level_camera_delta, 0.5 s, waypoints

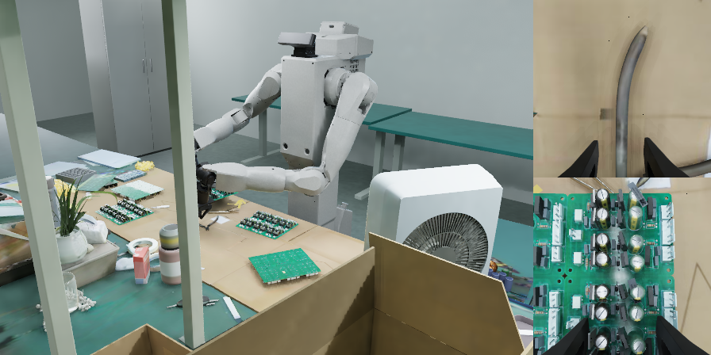R -304 794 2022, 33 87 -37, -74 0 -67, 48. L -290 841 1806, -21 96 17, 66 1 75, 32. Camera 876, 0 34 94, 100 0 0

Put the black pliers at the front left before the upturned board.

R500500500500500500480 L501528501500502499498
